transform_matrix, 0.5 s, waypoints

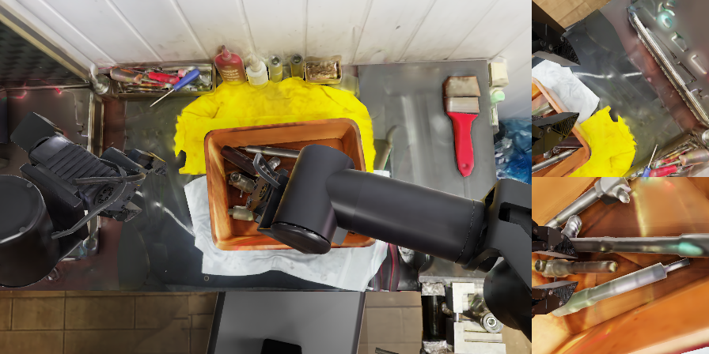R 350 135 33, 9 32 -94, -96 27 0, 35. L 308 315 172, 0 1 -100, 92 -39 -1, 70. Camera 300 53 858, 10 9 -99, 20 -98 -7
right matrix: -0.258 -0.962 0.093 0.350 -0.907 0.274 0.320 0.135 -0.334 -0.002 -0.943 0.033; gripper: 0.035
left matrix: 0.389 0.921 -0.003 0.308 0.921 -0.389 0.007 0.315 0.005 -0.005 -1.000 0.172; gripper: 0.070

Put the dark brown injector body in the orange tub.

right matrix: -0.274 -0.957 0.092 0.350 -0.906 0.289 0.309 0.128 -0.322 0.001 -0.947 0.105
left matrix: 0.389 0.921 -0.004 0.308 0.921 -0.389 0.006 0.315 0.004 -0.006 -1.000 0.172
